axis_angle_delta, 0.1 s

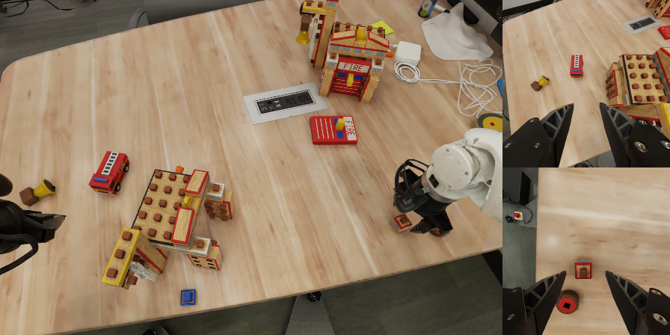R 353 -470 61, 0 1 -100, 99 12 1, 61. L 457 255 223, 46 -21 -86, -41 -91 0, 42. Camera 171 -46 744, 50 -12 -86, -24 -97 0

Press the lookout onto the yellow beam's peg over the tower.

right position: -0.2 0.0 -2.5; rotation: -0.22 0.81 0.54 0.5; gripper: 6.0
left position: 0.0 0.0 0.0; rotation: -0.91 -0.42 0.05 0.1; gripper: 4.2
